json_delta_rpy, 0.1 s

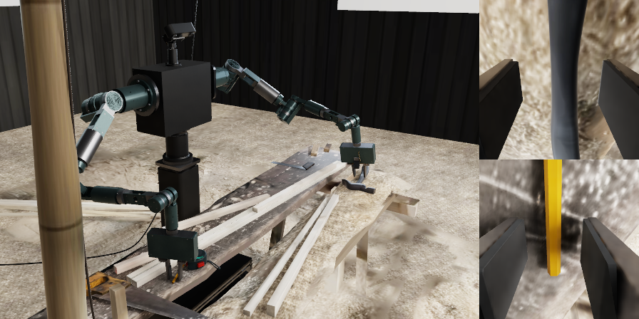R 448 -540 10, 0 0 -100, 93 38 0, 28. L 670 514 60, 8 24 -97, -99 -13 -12, 41. Camera 1331 -1483 870, -52 78 -34, 83 56 0

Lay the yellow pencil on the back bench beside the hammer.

{"right": {"position": {"x": 0.4, "y": -0.1, "z": -0.9}}, "left": {"grip": 0.50}}
